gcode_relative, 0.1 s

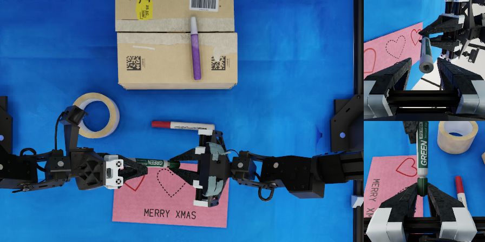R -59 -2 92, 3 87 -49, 100 -7 -6, 13. L -62 73 134, -1 -86 -51, 0 -51 86, 40. Camera 10 -4 851, 3 -2 -100, 0 -100 2

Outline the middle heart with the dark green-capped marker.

T1 G91 G1 X-0.2 Y-1.6 Z-0.7 A-0.1 B-0.5 C0.5 S0.0
T2 G91 G1 X0.3 Y-2.2 Z-1.7 A0.0 B0.0 C0.0 S40.0
